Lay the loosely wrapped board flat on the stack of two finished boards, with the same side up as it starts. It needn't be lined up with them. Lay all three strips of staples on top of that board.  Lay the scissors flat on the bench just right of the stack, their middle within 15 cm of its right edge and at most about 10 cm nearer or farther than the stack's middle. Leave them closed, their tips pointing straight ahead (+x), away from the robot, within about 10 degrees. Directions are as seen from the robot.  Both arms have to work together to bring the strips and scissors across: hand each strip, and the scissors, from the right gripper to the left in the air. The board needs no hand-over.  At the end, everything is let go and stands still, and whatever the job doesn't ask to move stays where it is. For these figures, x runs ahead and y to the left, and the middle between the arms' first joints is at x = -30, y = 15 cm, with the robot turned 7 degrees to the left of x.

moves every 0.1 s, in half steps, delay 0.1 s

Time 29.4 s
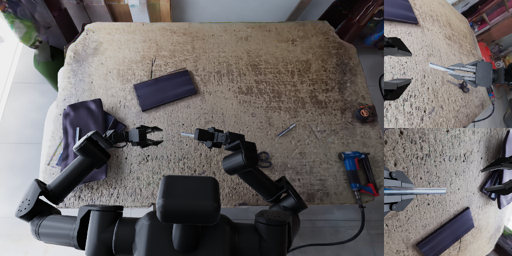C568 R498772351443576531509468594013e583752273 L467765349581555522502533406039e373729265

R436478510507478498490 L566516519
R470488506503490499490 L549520512
R490492505 L538518508
R499496502 L519510505
L507502503
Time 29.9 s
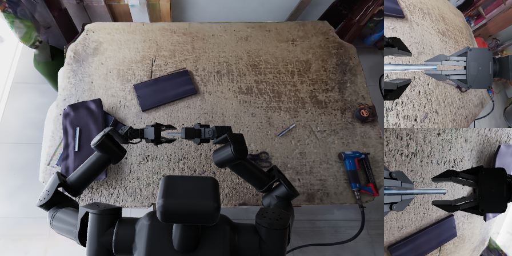C568 R490769352441576527500466594013e578751281 L478769351582554520501534406039e380737272

hold
hold
hold
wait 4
L500500500500500500461
L500500500500500500461
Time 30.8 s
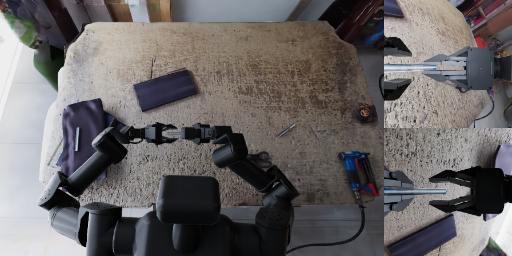C568 R490769352441576527500466594013e578751281 L478769352582554520501534406027e381738272

L500500500500500500474
L500500500500500500489
L500500500500500500488
L500500500500500500489
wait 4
R500500500500500500529
R500500500500500500529
R500500500500500500523
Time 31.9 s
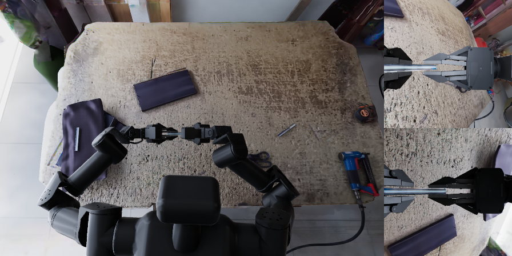C568 R490769352441576527500466594034e578751281 L478769352582554520501534406013e381738272

R500500500500500500507
hold
hold
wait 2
R519490496
R537478493
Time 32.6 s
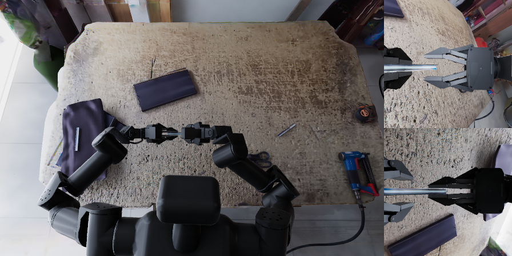C568 R491768351441576527499466594040e580750279 L478769352582554520501534406013e380737271

R575480499499512502500 L477500500
R604488502497524501500 L453500499
R625514509495538502500 L408508499498482499490
R628532517494548504500 L377512496495468496490
R633546517492552505500 L359522487490452494490
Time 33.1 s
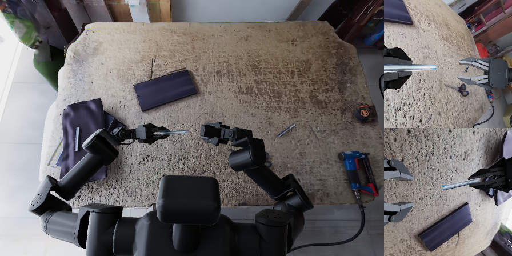C568 R517767354448576540524468592040e589750269 L463768353581551530513534407013e374729265

R631544516492552505500 L356526485486438492490
R633544517492552505500 L366534476485442494490
R578528509494530504500 L416534472487466499490e479444453
R576530508494532504500 L408534473487460495490e496490426
R607534517493548506500 L377524480487440489490
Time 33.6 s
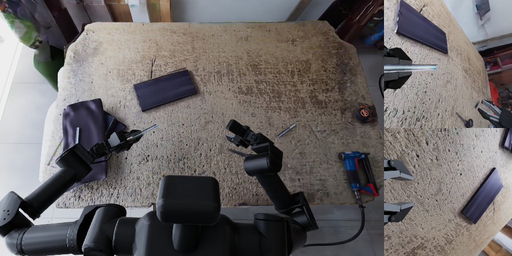C568 R544776358463576553557474578040e589754257 L433771352563548561557525421013e364713246

R632544519493558508500 L355532476483432487490
R630542518495562509500 L358526480486432486490
R630544518494568510500 L358518486490432488490
R621540519496570511500e428530520 L359514487490434488490e541540432
R617536519495572513500 L361514487490434488490e541544449
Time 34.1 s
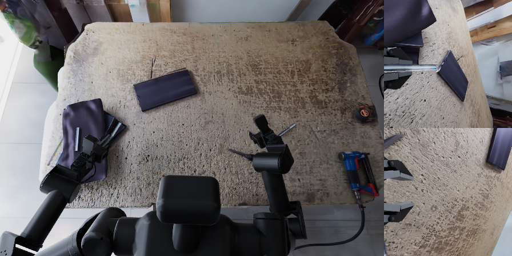C568 R579786363492578562592482534040e579759256 L396778348524553581594508467013e370720225

R601532517499574515500 L365510493492436488490
R592526518501574513500 L373512496493440491490
R574526513502572516500 L415530499496460494490
R570522514502572516500 L459548501500480496490
R561520513502570516500 L487550499501492498490
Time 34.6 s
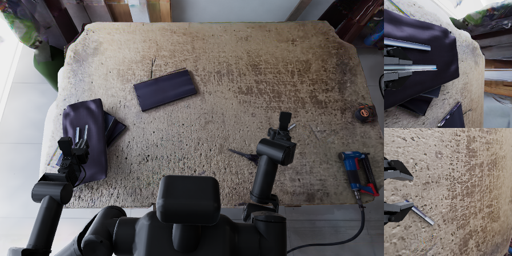C568 R603794366526579556594492468040e560762268 L370785347492558581600501509013e377728220

R561518513502568516500 L497542501
R558514505502558511500 L501522503
R551514502502552511500e515488523 L502506501
R532508500501532509500
R517506496500512504500
